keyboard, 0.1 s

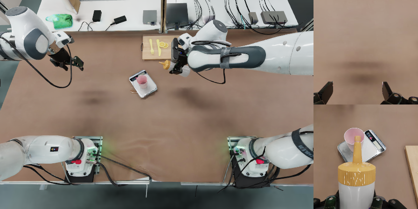R 75 710 480, -47 88 6, 3 -5 100, 45. L -489 675 455, 0 100 0, 100 0 0, 84. Camera 929, -2 94 33, 100 2 0

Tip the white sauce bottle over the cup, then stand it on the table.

R> d11 f1 w1 k1 q2 j4 x40
